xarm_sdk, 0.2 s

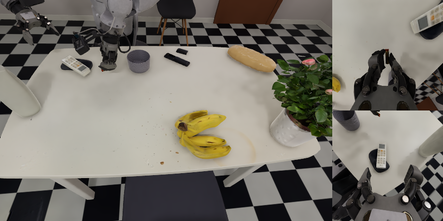R 244 -281 135, 62 48 -62, 65 -76 6, 99. L 408 -67 92, 7 -33 -94, -98 -22 0, 9. Camera 990 -12 541, -56 21 -80, 27 96 6
right.set_servo_cartesian([243.6, -281.0, 135.0, 174.3, -51.3, 44.8])
right.set_gripper_position(697)
left.set_servo_cartesian([408.0, -67.0, 91.7, -179.9, -19.7, -77.4])
left.set_gripper_position(63)

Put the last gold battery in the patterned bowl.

right.set_servo_cartesian([243.6, -281.0, 135.1, 174.2, -51.4, 44.8])
right.set_gripper_position(703)
left.set_servo_cartesian([370.8, -6.9, 92.4, -180.0, -16.2, -77.3])
left.set_gripper_position(0)
